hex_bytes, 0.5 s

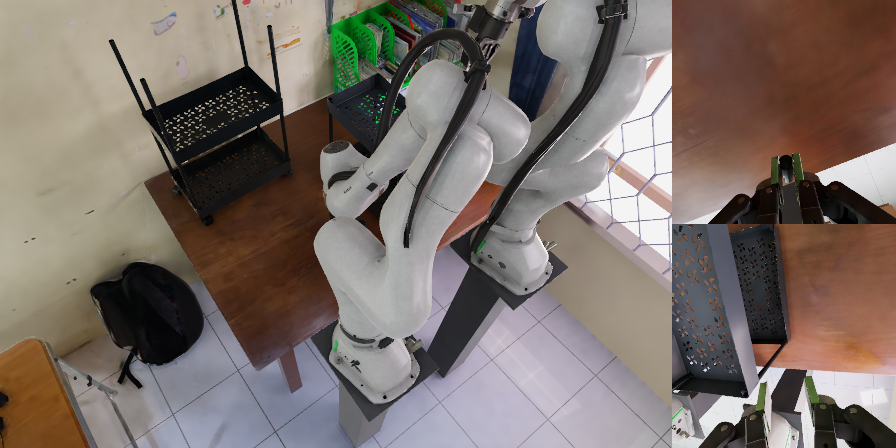R 363 812 1054, -28 94 -19, 76 34 55, 36. L 22 1147 694, 8 96 -27, 98 -2 22, 14. Camera 1219, 0 83 56, 100 1 0

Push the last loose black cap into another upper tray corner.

80080080080080080097AA5E7BC33880EBA0AE5FFA
